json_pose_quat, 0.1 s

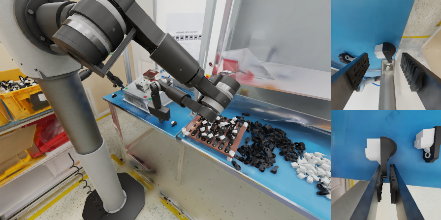R 365 -298 35, 25 2 -97, 3 -100 -1, 10. L 563 340 41, 52 -4 -85, 7 100 0, 51. Camera -212 -737 629, 67 47 -57, 58 -82 0
{"right": {"position": [0.365, -0.298, 0.035], "rotation": [0.006, -0.992, -0.014, -0.125], "gripper": 0.010}, "left": {"position": [0.563, 0.340, 0.041], "rotation": [0.273, 0.033, 0.961, -0.010], "gripper": 0.051}}

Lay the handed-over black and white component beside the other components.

{"right": {"position": [0.373, -0.284, 0.072], "rotation": [0.002, -0.986, -0.063, -0.156], "gripper": 0.000}, "left": {"position": [0.546, 0.319, 0.074], "rotation": [0.285, 0.094, 0.954, 0.007], "gripper": 0.049}}
